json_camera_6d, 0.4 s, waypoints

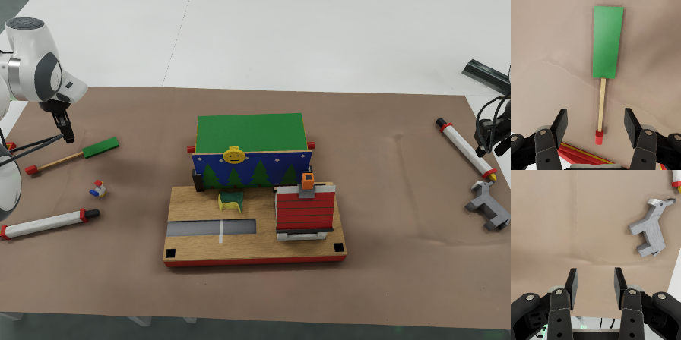R 515 -42 717, 0 57 82, 100 -3 2, 40. L -552 -110 958, -20 58 79, 51 75 -42, 69. Camera 827, 0 -57 -82
{"right": {"position": [0.515, -0.042, 0.717], "rotation": [-0.037, -0.819, 0.572, 0.999, -0.030, 0.021], "gripper": 0.040}, "left": {"position": [-0.552, -0.110, 0.958], "rotation": [0.835, -0.320, 0.448, 0.513, 0.747, -0.424], "gripper": 0.069}}

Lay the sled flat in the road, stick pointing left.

{"right": {"position": [0.515, -0.042, 0.717], "rotation": [-0.037, -0.820, 0.572, 0.999, -0.030, 0.022], "gripper": 0.040}, "left": {"position": [-0.561, -0.078, 0.988], "rotation": [0.842, -0.255, 0.475, 0.492, 0.724, -0.484], "gripper": 0.068}}
